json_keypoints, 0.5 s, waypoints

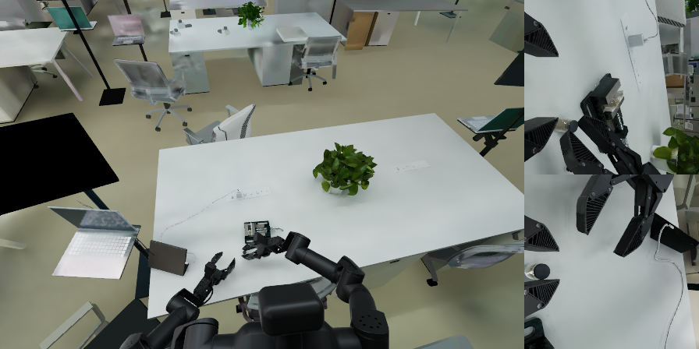R 476 131 45, 9 77 -64, 99 -11 1, 34. L 448 218 51, 83 -44 -35, -47 -88 -1, 71. Camera -50 78 1301, 65 -3 -76, -3 -100 2
{"right": {"points": [465.4, 39.4, 121.9, 449.1, 134.2, 45.2, 502.6, 128.4, 45.6]}, "left": {"points": [348.7, 271.0, 92.4, 426.3, 177.9, 50.3, 469.6, 258.2, 51.2]}}

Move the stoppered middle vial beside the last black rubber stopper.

{"right": {"points": [463.8, 40.1, 114.1, 446.8, 134.6, 37.3, 500.6, 129.1, 37.6]}, "left": {"points": [413.6, 269.8, 143.1, 481.5, 175.9, 87.7, 528.6, 254.6, 88.0]}}
